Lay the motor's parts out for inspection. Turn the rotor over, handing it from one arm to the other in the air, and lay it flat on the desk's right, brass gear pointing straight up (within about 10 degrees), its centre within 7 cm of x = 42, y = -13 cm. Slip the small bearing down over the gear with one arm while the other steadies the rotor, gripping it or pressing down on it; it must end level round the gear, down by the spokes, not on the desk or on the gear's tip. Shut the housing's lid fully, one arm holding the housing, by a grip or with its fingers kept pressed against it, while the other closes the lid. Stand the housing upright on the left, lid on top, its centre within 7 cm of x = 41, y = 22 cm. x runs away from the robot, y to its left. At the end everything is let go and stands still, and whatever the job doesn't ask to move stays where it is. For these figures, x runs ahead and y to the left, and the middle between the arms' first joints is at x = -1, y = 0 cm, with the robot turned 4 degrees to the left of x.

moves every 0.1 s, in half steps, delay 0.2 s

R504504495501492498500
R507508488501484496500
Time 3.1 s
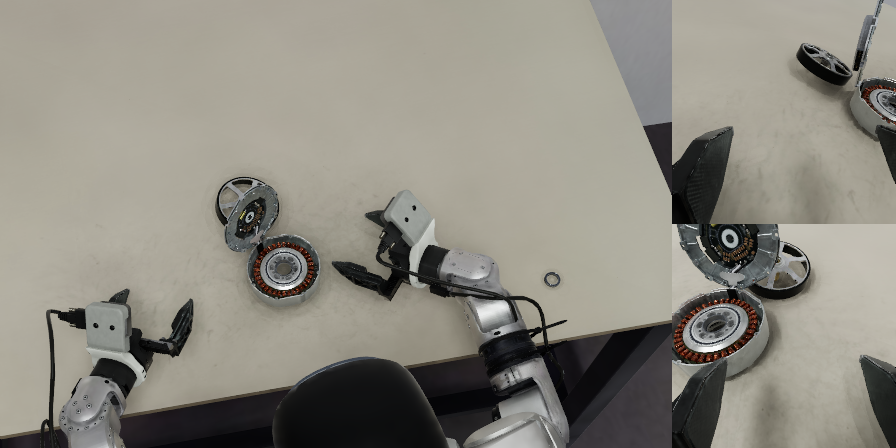C562 R502753385416530546551510586083e552736319 L443747360529525593595482475083e448737276

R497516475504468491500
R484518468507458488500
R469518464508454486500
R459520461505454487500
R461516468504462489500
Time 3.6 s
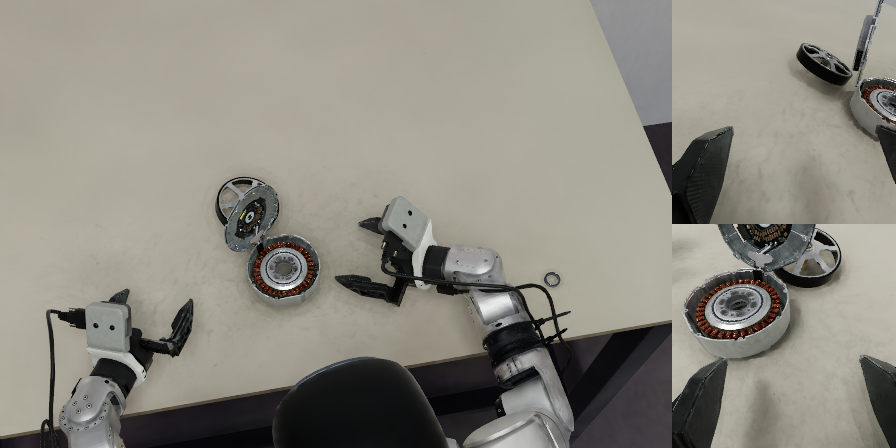C562 R500755381411533530534506594083e553735321 L443747360529525593595482475083e448737276

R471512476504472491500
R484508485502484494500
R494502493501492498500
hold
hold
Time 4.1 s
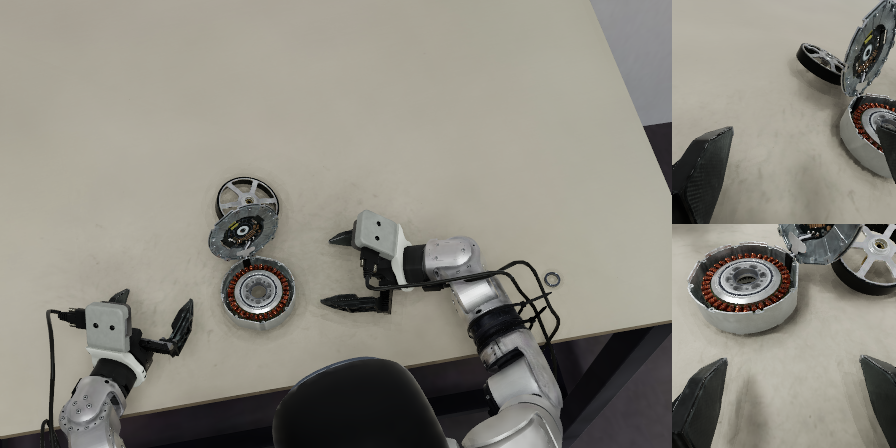C562 R493758375408539510512501599083e550733326 L443747360529525593595482475083e448737276

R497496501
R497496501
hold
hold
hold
